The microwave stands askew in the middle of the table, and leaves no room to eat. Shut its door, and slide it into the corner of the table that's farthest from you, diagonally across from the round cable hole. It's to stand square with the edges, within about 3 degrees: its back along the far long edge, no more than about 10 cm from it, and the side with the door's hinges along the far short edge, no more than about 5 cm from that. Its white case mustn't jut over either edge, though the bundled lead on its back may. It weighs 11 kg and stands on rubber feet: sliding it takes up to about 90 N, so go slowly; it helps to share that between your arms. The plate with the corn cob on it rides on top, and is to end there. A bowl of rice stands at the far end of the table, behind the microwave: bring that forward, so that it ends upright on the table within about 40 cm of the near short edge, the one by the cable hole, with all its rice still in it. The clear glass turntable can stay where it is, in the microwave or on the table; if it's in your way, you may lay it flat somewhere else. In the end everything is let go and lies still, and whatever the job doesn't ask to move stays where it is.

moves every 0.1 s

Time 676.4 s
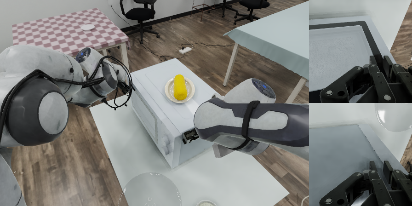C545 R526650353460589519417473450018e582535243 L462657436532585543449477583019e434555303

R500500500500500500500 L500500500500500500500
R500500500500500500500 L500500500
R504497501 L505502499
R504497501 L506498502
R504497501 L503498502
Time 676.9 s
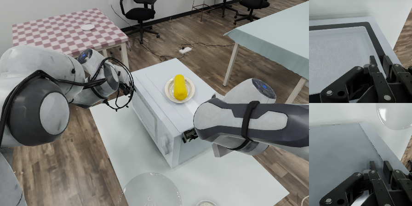C545 R526650353460589520417473450019e582535243 L464658435532585542449478583019e435555303

R504497501 L501497502
R504497501 L501497502
R516494493500500500540 L492495496501500500540
R528491484500500500540 L483492490501499500540
R538489475500500500540 L473490483501499500540
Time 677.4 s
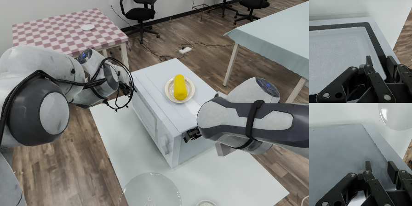C545 R530649353460590520417474451039e584536241 L463658435531585542449478583037e435555303

R532490473500500501540 L473489482501499500540
R535495476502496501536 L476488481500494498539
R538501481504491501523 L484488481499488497527
R537506486505489501511 L490489482499486496515
R540512495506487501500 L493491482498484496500
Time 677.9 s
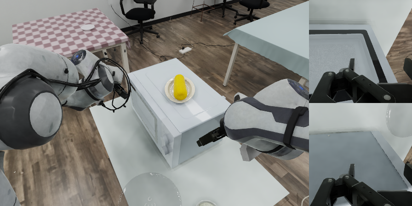C545 R544647349458588521420475445082e590538232 L457656432529585544440480577082e434552300

R539516503507485500500 L492491481498483496500
R537518507508484500500 L491491482498482497500
R535520512508482500500 L490491482497481497500
R534522516508482500500 L490491481497481497500
R533522520507482499500 L490491481497482498500
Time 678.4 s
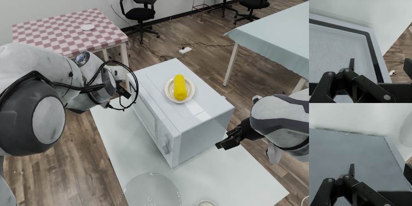C545 R559651352453585524433482428082e595539234 L457656428523586546423487562082e437549296

R533524523507483499500 L489491481498482498500
R534524525507483498500 L489491481498482498500
R533525526506483498500 L489491481498482498500
R535525527506483498500e472493558 L489492481497482498500
R536525528507483498500 L489492481497482498500
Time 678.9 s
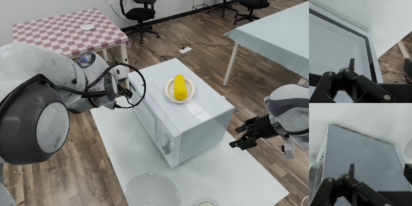C545 R573657359446581523449490414082e595539247 L456655424515587547410492543082e441547292

R537524528507483496500 L490492482497483498500
R532522526505487494500 L491492482497482497500
R526519528504490492500 L492493485498487498500
R526522534504490489500 L492493484498487498500
R524529533502490488500 L492493484498487498500
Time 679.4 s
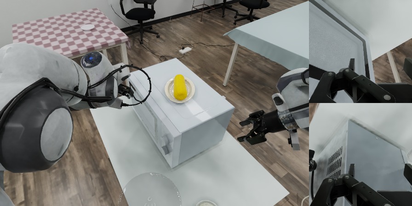C545 R581659369441577523462499407082e573539270 L455654421508588546403496525082e443545289

R521537534499493491500 L493493479497486498500
R518539537498496494500 L495492474497486498500
R514534541499499497500 L496492471497487498500
R507528539 L502493462497491498500
R502524534 L507494454498495498500
